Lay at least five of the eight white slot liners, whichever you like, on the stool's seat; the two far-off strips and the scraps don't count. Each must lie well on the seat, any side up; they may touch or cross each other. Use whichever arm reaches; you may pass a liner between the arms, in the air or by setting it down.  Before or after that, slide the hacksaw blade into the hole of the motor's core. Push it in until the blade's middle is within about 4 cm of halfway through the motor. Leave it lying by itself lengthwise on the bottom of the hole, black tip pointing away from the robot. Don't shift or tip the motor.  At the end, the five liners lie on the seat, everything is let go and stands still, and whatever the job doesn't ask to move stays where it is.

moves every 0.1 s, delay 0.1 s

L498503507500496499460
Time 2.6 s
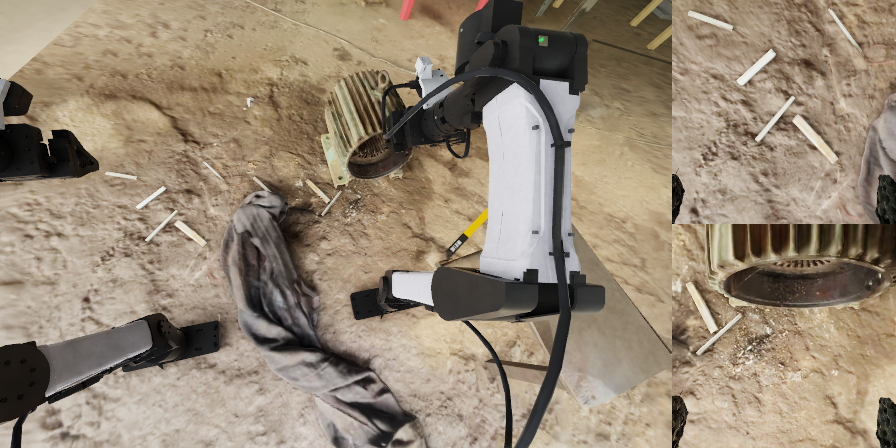C564 R549588340489587548597500523094 L397589311491588547598500519094

L497506513499492498460
L497515530497487496460
L498522545496483496479
L502529559495480496489
L503530566496478497500
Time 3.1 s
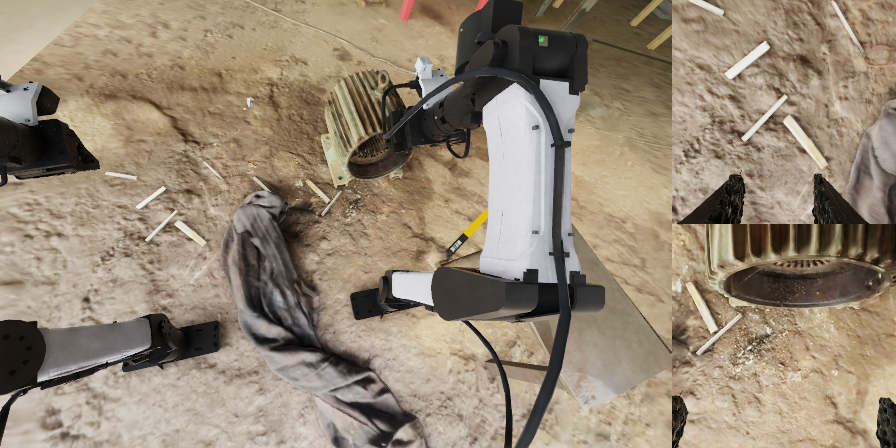C564 R549588340489587548597500523094 L399599322493593537595495529035

L506532568498476498500
L509535566498476499500
L513539562499475500500
L515542561499476500500
L517545557500476501500
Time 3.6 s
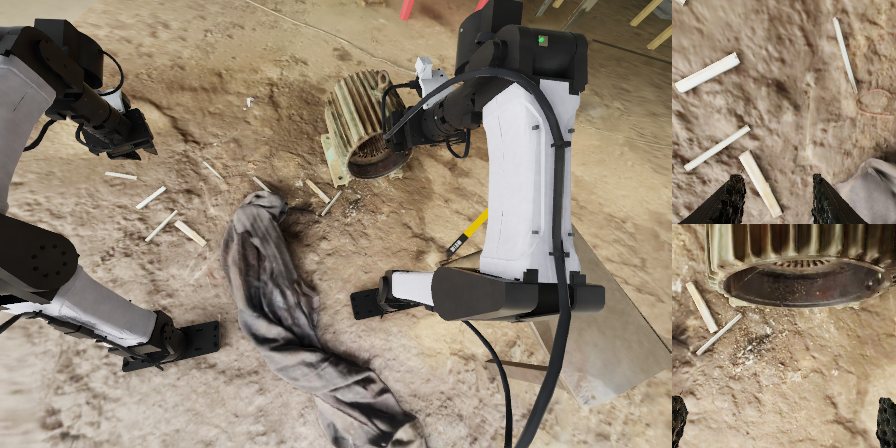C564 R549588340489587548597500523094 L407619346491597524586496550035

L518547556501476502500
L520550551502477503500
L521551549502478503500
L517549540503482503500
L513546535503486503500
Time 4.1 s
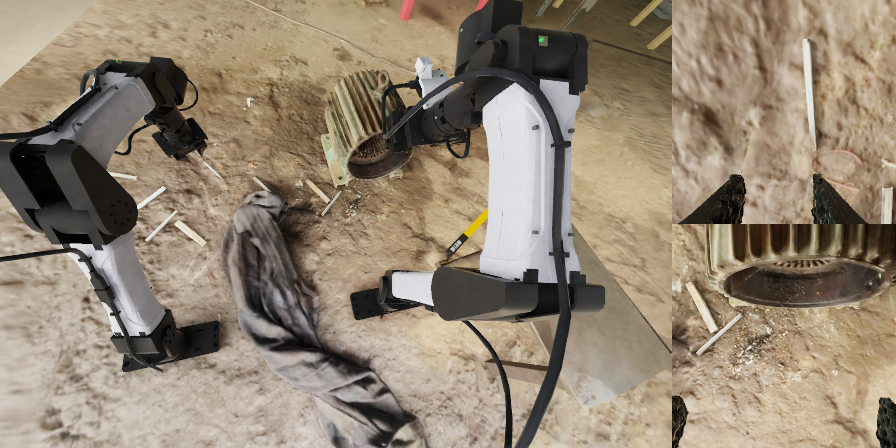C564 R549588340489587548597500523094 L417642365487597518573498568035

L506537521503491503500
L501530515503494504500
L498520507502497504500
L497518499499498504500
L498515497497499504500
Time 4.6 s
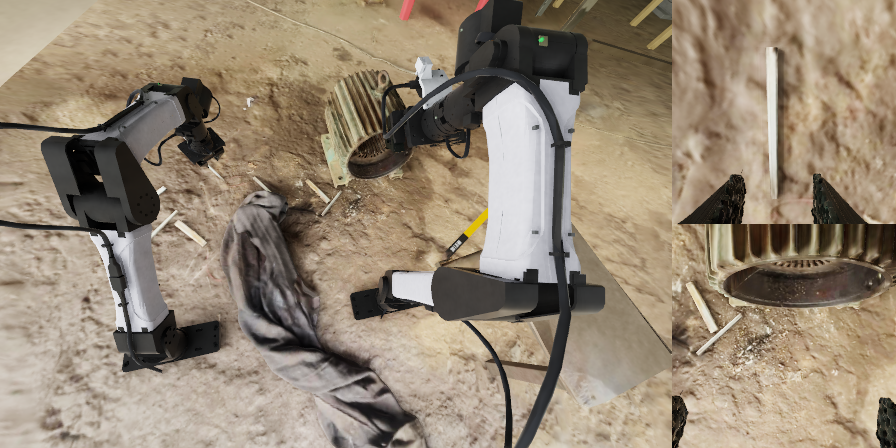C564 R549588340489587548597500523094 L419653370485597519569496572035

L498511497497499503500
L498509498498499503500
L498508498498499503500
L498508498498499503500
L498508497498499503500
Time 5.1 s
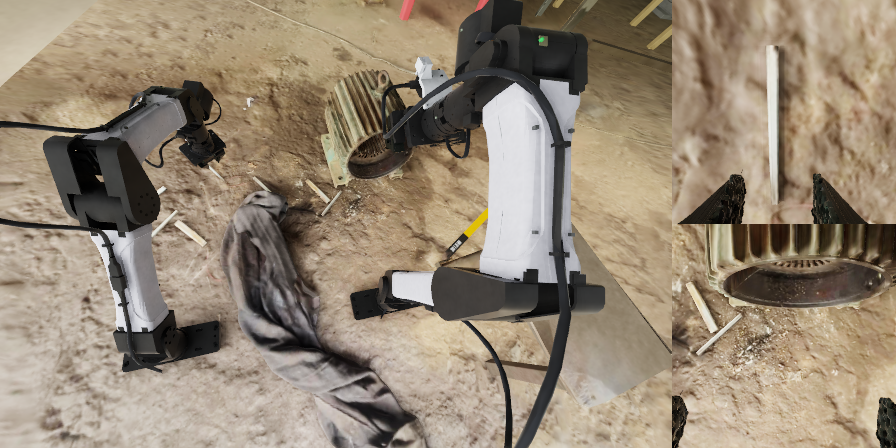C564 R549588340489587548597500523094 L419654370485597519569497572035

L498508497498499503500
L499506498498499503500
L499504498
L499501499
L499498499
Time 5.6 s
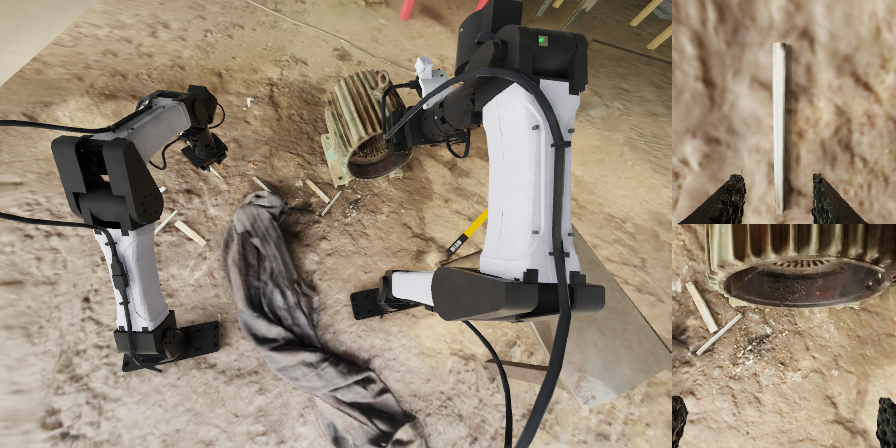C564 R549588340489587548597500523094 L419657369482597516568500573035

L499498499
L499498500
L500498500
L500498500
L500498500
L500498500
L500498500
L500498501
L500498501
L500498501
L500498501
L500498501
L500498501
L500498501
L500501500
L500504500
L501506499
L501509497
L501512496
L501513496500499499500
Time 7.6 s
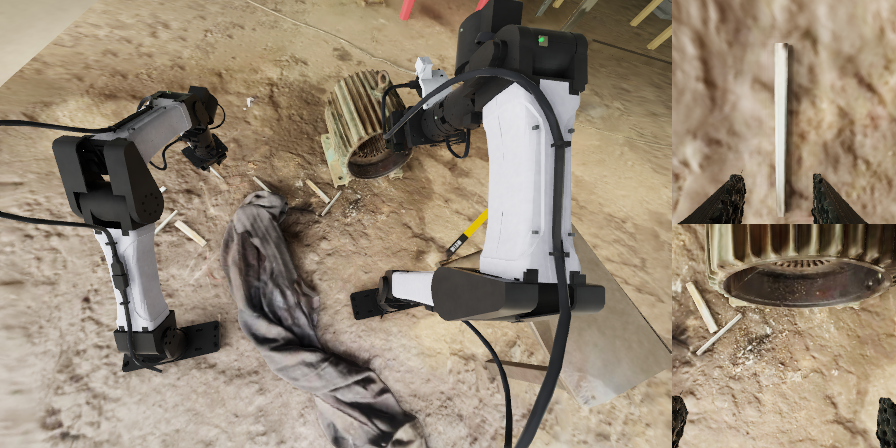C564 R549588340489587548597500523094 L419658369482597516568501573035

L501511498
L502510499
L502510499
L501512499
L502511500
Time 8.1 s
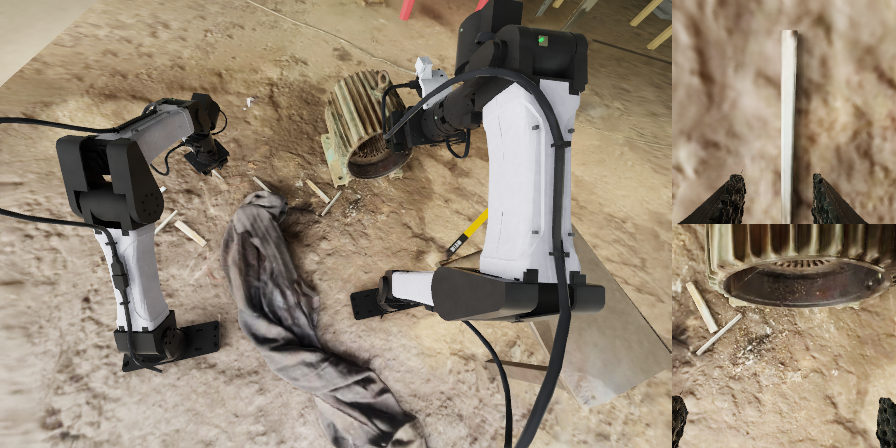C564 R549588340489587548597500523094 L419661368482597515568501574035

L502512500
L501513499
L501515498
L502515499
L501516499
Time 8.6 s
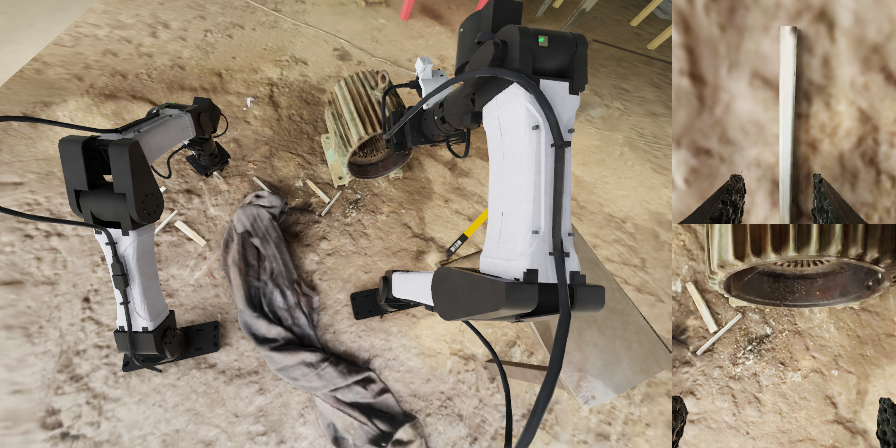C564 R549588340489587548597500523094 L419664368482597516568500574035

L501516499
L501518498
L501520497
L501522497
L501523496
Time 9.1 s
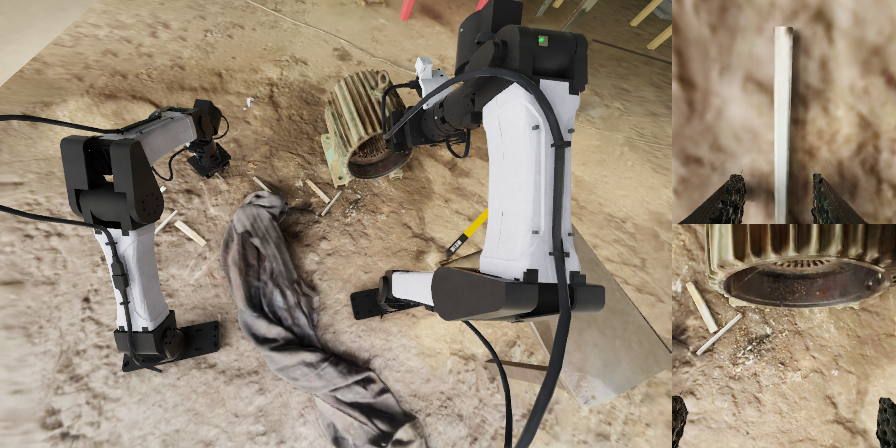C564 R549588340489587548597500523094 L419665369482597518568499574035

L500500500500500500500
L500500500
hold
hold
L500503500
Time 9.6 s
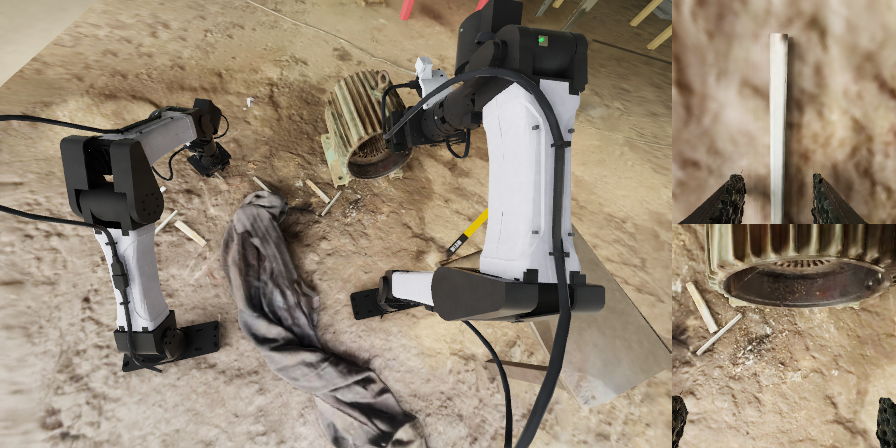C564 R549588340489587548597500523094 L419664370482596519568499574035

L500504499
L500504499500500500466
L500504499500500500466
L500504499499500500486
L500504498
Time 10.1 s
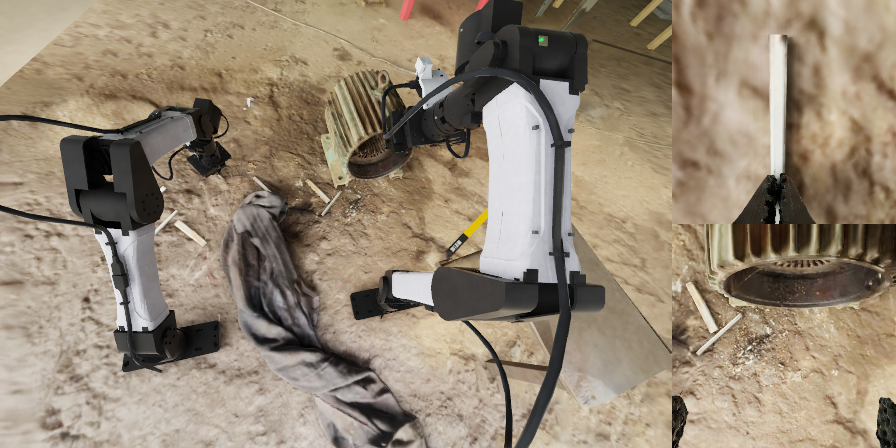C564 R549588340489587548597500523094 L419664370482596519568499574005

L500504498
L500504499
L500504499
L500504499
L500504499
L500504499
L500504499
L500503499
L500503499
L500503499
R495500503501501503472 L501499497
R491500506502502506472 L501495495498500499496
R481502508503504512485 L506480496500500496496
R472503511505504517500 L511465497503501494496
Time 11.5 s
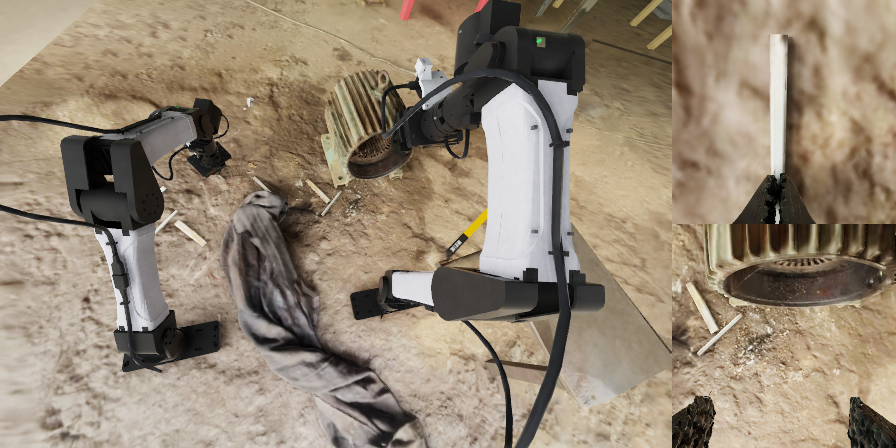C564 R548590340488587548598502520067 L419664369481597518567499574005

R461504511506504521500 L523445498510502488496
R455500510507504524500 L535426501517503482496
R453497510507504525500 L548411498524504476496
R453496510507504526500 L556408497529506471496
R453496509506503526500 L560422493529507469496
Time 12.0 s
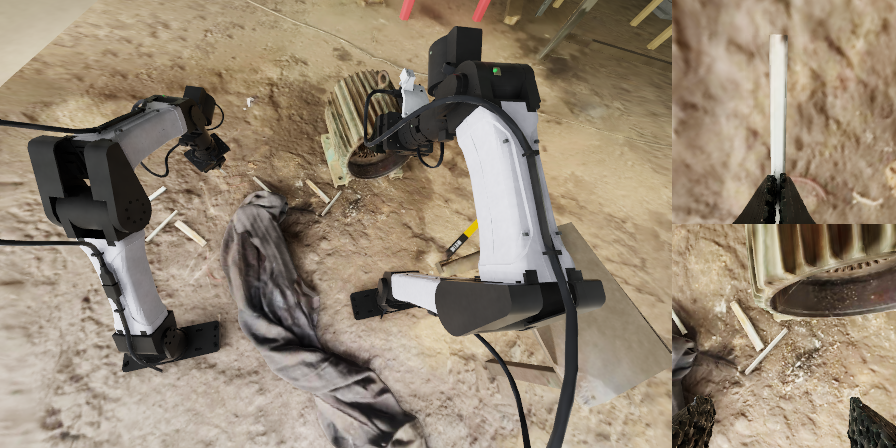C564 R535597343472583549596524515067 L428648366498596529567480571005

R454495507506503527500 L561435494528508467496
R455492506506502527500 L561443492527510467496
R455490505506502527500 L561444490528511466496
R455487504505501527500 L560440487529512466496
R456487503505501527500 L558435486530512465496
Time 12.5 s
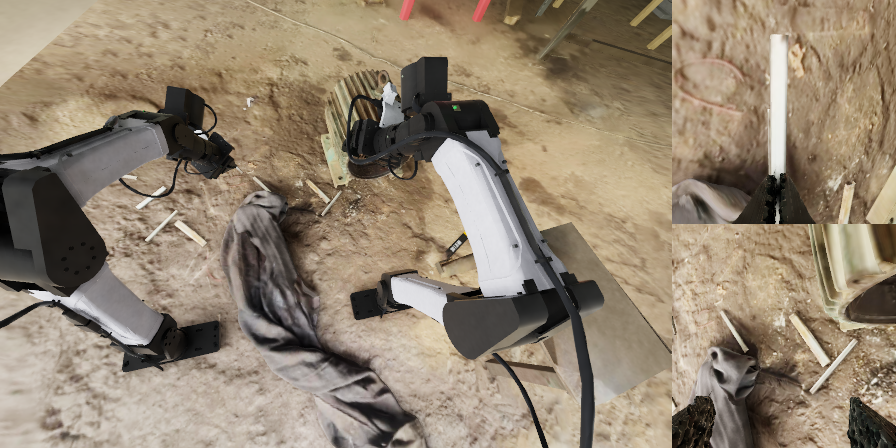C564 R520602343453573550587549510067 L446639357530583546558445560005

R458485502504501527500 L555431483530513465496
R459484500504500527500 L553430478530515465496
R460481499504500528500 L550429472529516466496
R462480498504499528500 L548427466530518466496
R463479496503498528500 L544425460530519467496
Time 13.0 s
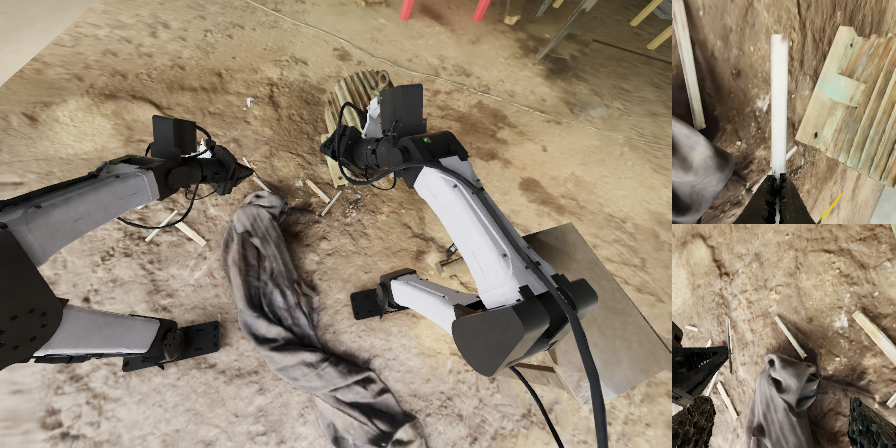C564 R507605342437560550571570506067 L462629346561557556539418542005

R465477495503498528500 L540424454530520468496
R466475492503497528500 L535423448530522469496
R468474490503497528500 L531424442530523470496
R470471487503496528500 L527430441529522473496
R473470486503496528500 L524435442527520477496
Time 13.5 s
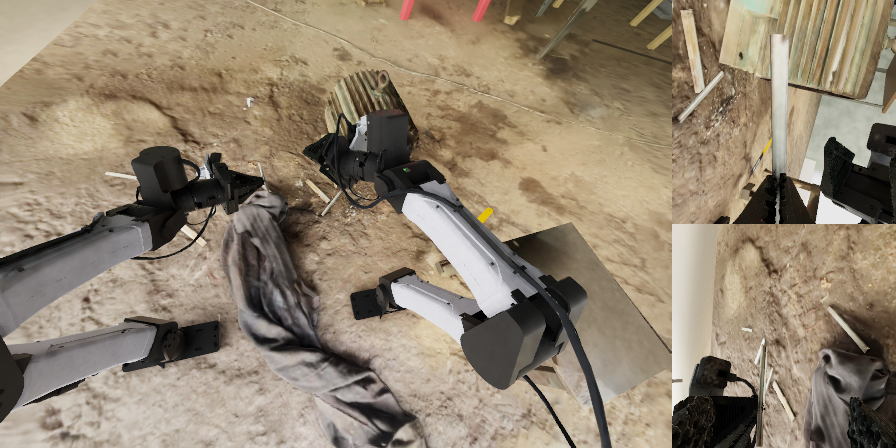C564 R497607339424543548550587501067 L472616329583522552513403521005

R476469483503496528500 L522445453524516483496
R479468481503495527500 L520454464521513487496
R482467479503495527500 L517464476517510492496
R484466477503495527500 L514473482513508495496
R487467476503495527500 L509477486511506496496
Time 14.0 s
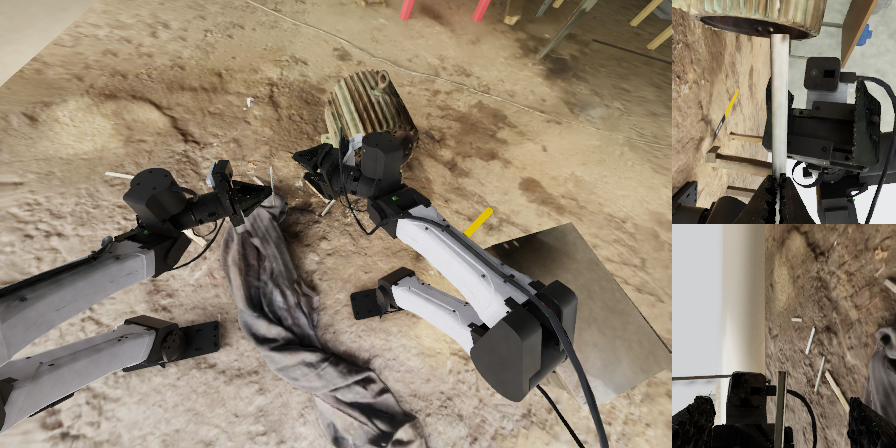C564 R491606333414524546525597497067 L479609320590506543502401510005

R490466475503495526500 L505479488511505497496
R488468482505496523500 L503479489511504497496
R484470487506497520500 L502479489511504497496
R477477496506498514500 L502479489511504497496
R473486505505499510500 L502479489511504497496
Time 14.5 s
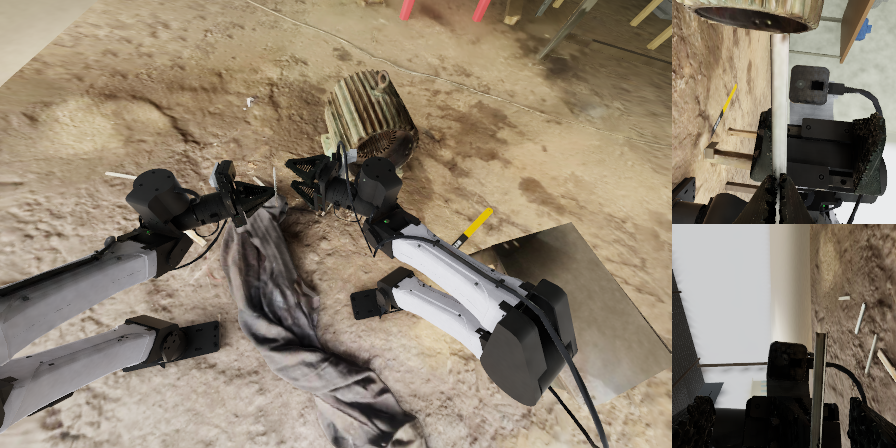C564 R485603326409506540505600496067 L480608319590506543502400509005

R475492509505501506500 L502481489510503497496
R477492510505501505500 L502484490508503498496
R483485507506501506500 L501489493506502499496
R487482506506501506500 L500494497503501499496
R492476505507501506500
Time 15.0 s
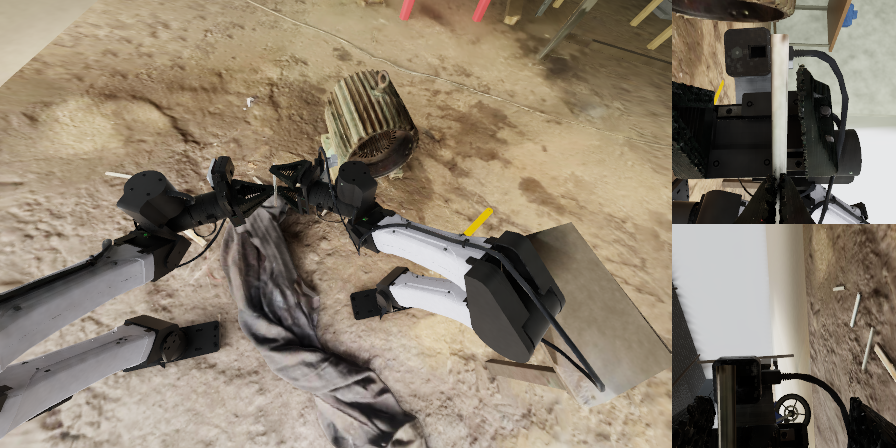C564 R477611327408510538507599491067 L480603316592500540500400500005

R494473504507501506500
R495473504507501506460 L500502501
R495475503507501506460 L500502501
R496479503505501505460
R497487502503501503472 L500499502
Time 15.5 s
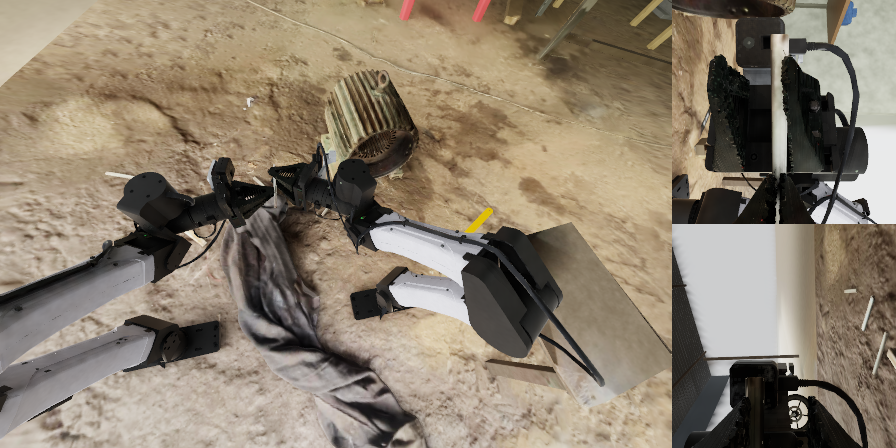C564 R476606328408504538503600496018 L480604316592500540500400501005

R497491502502501502482 L500498502
R498497501500501501494 L500498502
R498497501500501501494 L500498502
R498497501500501500495 L500498502
R499497501 L500498501
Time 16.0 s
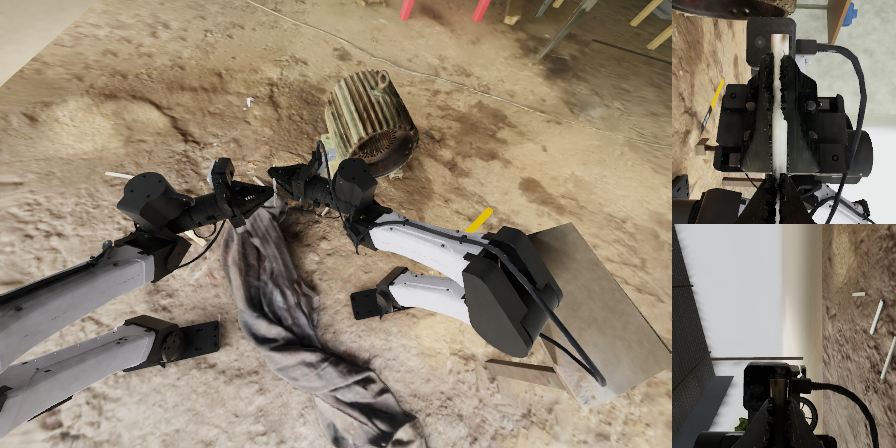C564 R476605328408503539502600497006 L480604316592500540500400501005

R499497501 L500498501
R499497501 L500498501
R499498500
R499498500
hold
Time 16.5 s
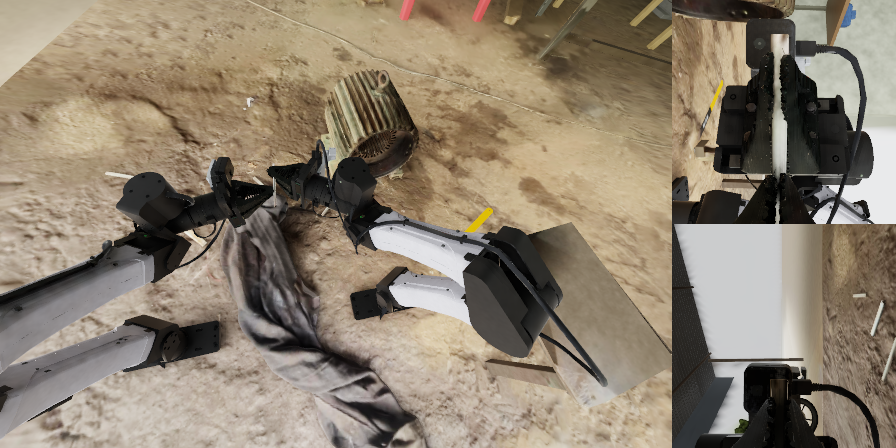C564 R476604329408503540502600497006 L480604316591500540499400501005

hold
L501500500500500500514
L501499500500500500514
L501499500500501500511
hold
